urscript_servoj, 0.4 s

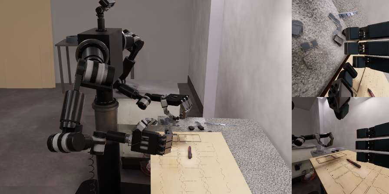R joints 71 -43 -131 -104 103 -69 13, 348 -295 235, 8 99 -7, -73 11 67, 54, tips -112 -60 135, -116 -121 136, -92 -140 136, -68 -159 129. L joints -60 -94 -96 98 -139 -33 -20, 430 129 94, 18 -5 -98, 98 10 17, 8, tips -109 73 125, -99 98 116, -62 100 115, -41 119 109. Torso joints 212. Base. Camera 481 -1602 875, -14 93 -34, 99 15 0
servoj([1.2349, -0.7551, -2.2778, -1.8183, 1.7991, -1.2060, 0.2333]) # right
rq_move(135) # right
set_thumb([-0.112, -0.060, 0.135]) # right
set_index([-0.116, -0.121, 0.136]) # right
set_middle([-0.092, -0.140, 0.136]) # right
set_ring([-0.068, -0.159, 0.129]) # right
servoj([-1.0413, -1.6345, -1.6674, 1.7137, -2.4338, -0.5841, -0.3531]) # left
rq_move(238) # left
set_thumb([-0.109, 0.073, 0.125]) # left
set_index([-0.099, 0.098, 0.116]) # left
set_middle([-0.062, 0.100, 0.115]) # left
set_ring([-0.041, 0.119, 0.109]) # left
set_torso([0.212])
set_base([0.000, 0.000, 0.0000])

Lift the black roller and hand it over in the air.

servoj([1.4197, -0.8978, -2.3205, -1.7417, 1.9429, -0.9799, 0.4135]) # right
rq_move(136) # right
servoj([-1.2494, -1.2365, -1.3504, 1.9462, -2.3389, -0.1336, -0.9298]) # left
rq_move(241) # left
set_thumb([-0.109, 0.074, 0.124]) # left
set_index([-0.099, 0.099, 0.117]) # left
set_ring([-0.041, 0.120, 0.109]) # left
